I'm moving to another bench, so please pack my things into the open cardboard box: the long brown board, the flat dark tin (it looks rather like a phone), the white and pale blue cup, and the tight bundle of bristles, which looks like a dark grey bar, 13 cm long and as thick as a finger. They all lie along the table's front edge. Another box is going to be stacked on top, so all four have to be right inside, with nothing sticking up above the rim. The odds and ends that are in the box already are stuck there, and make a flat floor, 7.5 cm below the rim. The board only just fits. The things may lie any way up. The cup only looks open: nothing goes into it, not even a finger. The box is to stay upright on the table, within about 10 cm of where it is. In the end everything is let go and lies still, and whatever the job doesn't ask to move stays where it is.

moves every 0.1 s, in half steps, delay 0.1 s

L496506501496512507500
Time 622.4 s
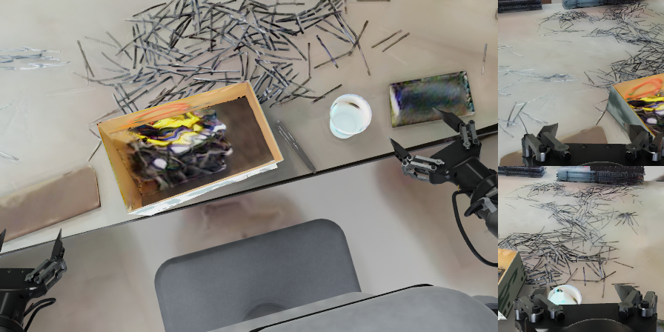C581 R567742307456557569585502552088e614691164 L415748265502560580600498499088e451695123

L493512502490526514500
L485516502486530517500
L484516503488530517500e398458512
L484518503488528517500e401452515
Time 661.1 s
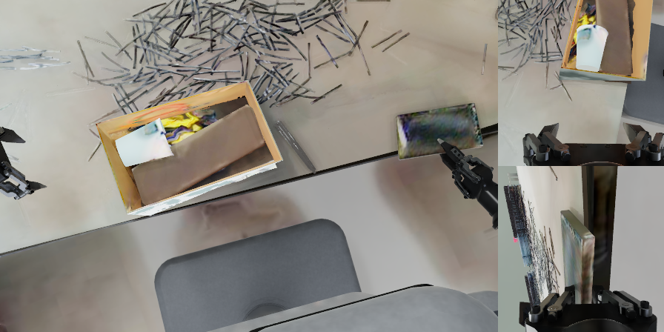C581 R597797310443528578504595469020e636697203 L413750291528596503547489413087e391612224

R493456523
R486440544e528460523
R481428561504498501483e530458530
R476428564504498501486
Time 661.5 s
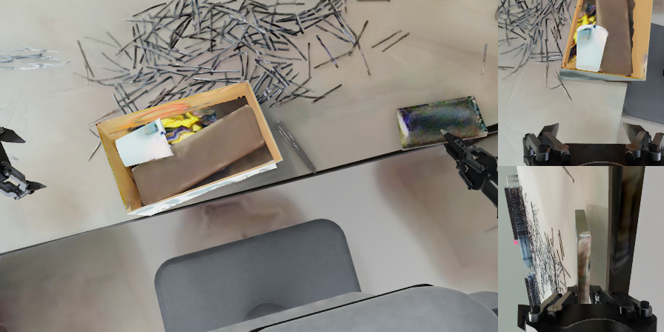C581 R596788317444530577506595468015e639691205 L413750291528596503547489413087e391612224

R483448543504500501486
R488474517504500501486
R496494501
R497492503
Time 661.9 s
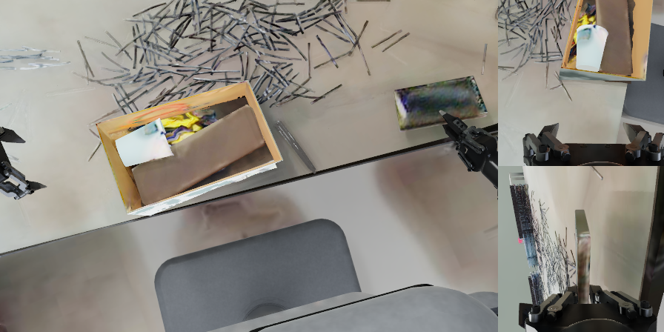C581 R594782322444529577506595469015e641688207 L413750291528596503547489413087e391612224

R497492503
R496492505
R498492506
R499494504
R499496504
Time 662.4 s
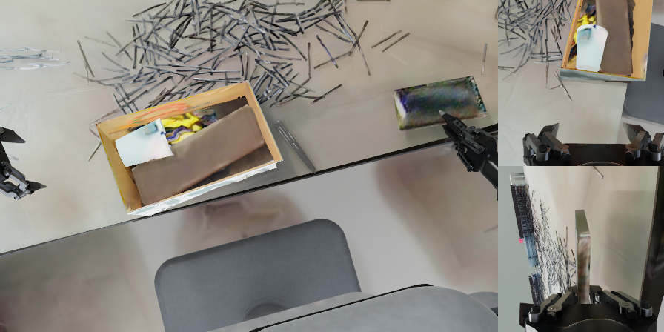C581 R594782322443528578505595470015e641688207 L413750291528596503547489413087e391612224

hold
hold
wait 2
R473486498497498501490
R448472499496498501490
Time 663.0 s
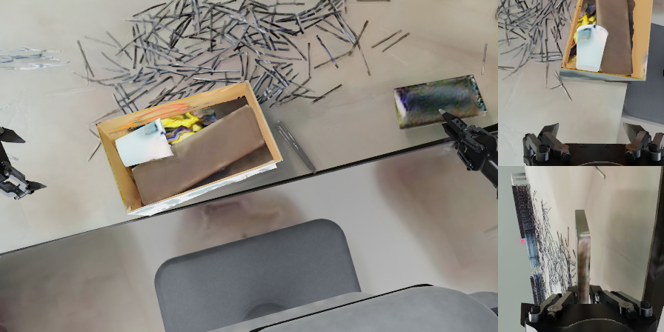C581 R593781322444528578505595469015e642687207 L413750291528596503547489413087e391612224

R432462498496496499490
R454474498
R455476497497496501490
R449474497494498498490
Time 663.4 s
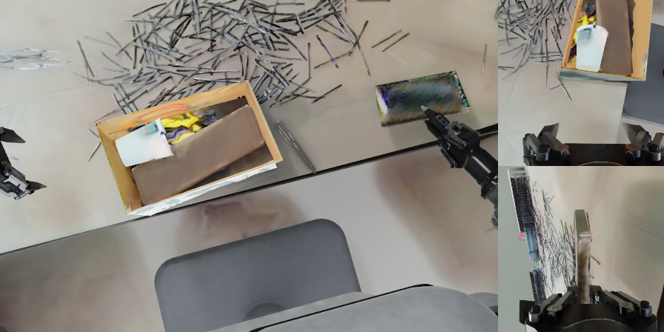C581 R583776322443530576506594467015e643684206 L413750291528596503547489413087e391612224

R430462497494496498490
R453474498
R455476497e499500491
R449476497496498499490e497500489
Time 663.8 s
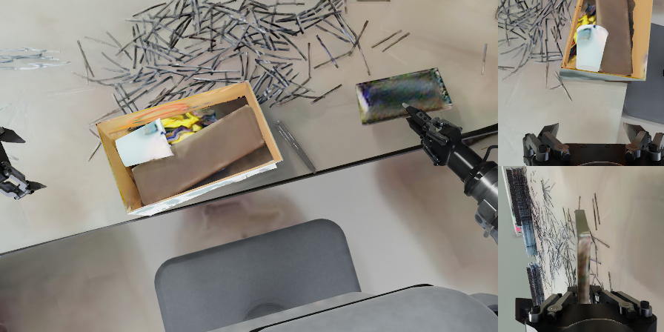C581 R573770322443533575507593464015e644681206 L413750291528596503547489413087e391612224

R430462497496496501490
R458472500
R457474497498498499490
R447476496494498498490
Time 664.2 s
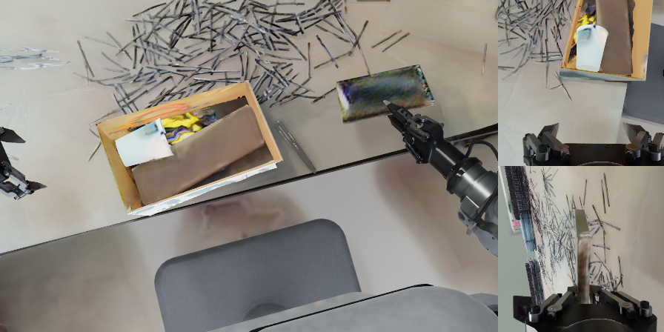C581 R563765322442536574508592462015e644681205 L413750291528596503547489413087e391612224

R426462494496496501490
R455474497
R454478494496496501490
R444480493492496498490
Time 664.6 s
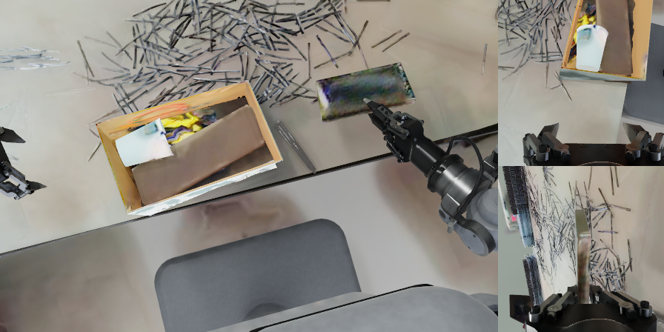C581 R553761322442538572509591459015e644682207 L413750291528596503547489413087e391612224

R427466492494494498490
R426470488492494500490e495522511
R425474485490494499490e491528514
R428474484490494499490
